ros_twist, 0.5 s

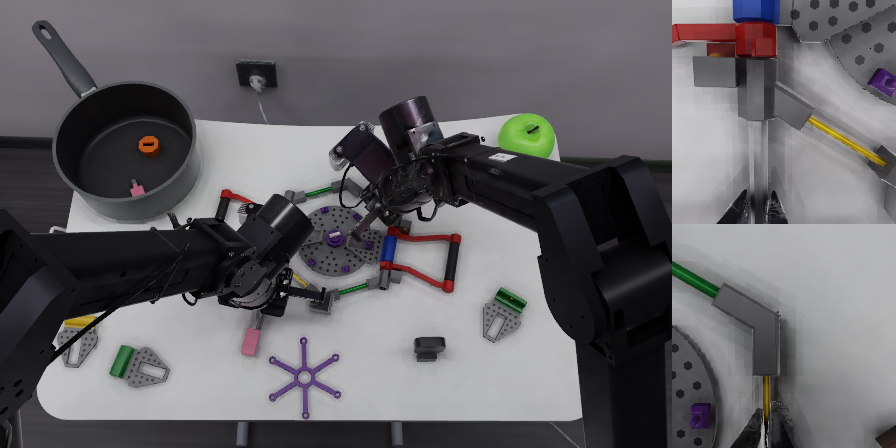R 437 -84 17, 27 30 -92, 74 -67 0, 3. L 300 71 19, 22 -5 -98, -20 -98 0, 8. Camera 19 -13 841, 42 -2 -91, 0 -100 2

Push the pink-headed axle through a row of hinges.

right_twist: {linear: {x: 0.000, y: 0.000, z: 0.000}, angular: {x: 0.00, y: 0.01, z: 0.00}}
right_gripper: {position: 0.000}
left_twist: {linear: {x: 0.029, y: -0.006, z: -0.001}, angular: {x: 0.00, y: 0.00, z: 0.00}}
left_gripper: {position: 0.005}
